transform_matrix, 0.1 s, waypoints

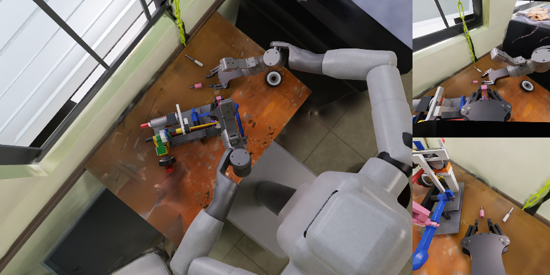R 529 -169 41, 55 68 -49, 78 -63 1, 29. L 453 -114 174, 70 -52 -50, -60 -80 0, 16. Camera 368 78 1330, 3 -6 -100, -78 -62 1
right matrix: 0.306 0.777 0.550 0.529 0.385 -0.629 0.675 -0.169 0.871 0.005 -0.491 0.041; gripper: 0.029
left matrix: 0.395 -0.600 0.696 0.453 -0.299 -0.800 -0.521 -0.114 0.869 -0.002 -0.495 0.174; gripper: 0.016

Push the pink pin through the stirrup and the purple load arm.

right matrix: 0.309 0.778 0.547 0.534 0.390 -0.628 0.674 -0.163 0.867 0.005 -0.497 0.031
left matrix: 0.397 -0.597 0.697 0.452 -0.302 -0.802 -0.515 -0.114 0.867 -0.006 -0.499 0.174; gripper: 0.000
